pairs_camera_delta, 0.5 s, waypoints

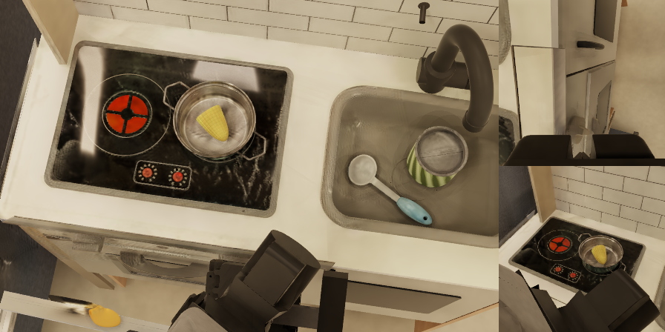R -28 129 887, 15 -10 98, -9 99 11, 0. Camera 876, 0 -29 -96

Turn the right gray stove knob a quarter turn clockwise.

position x=+7 y=-2 z=+13 rotation rx=+0.6 ry=+1.4 rz=-0.4
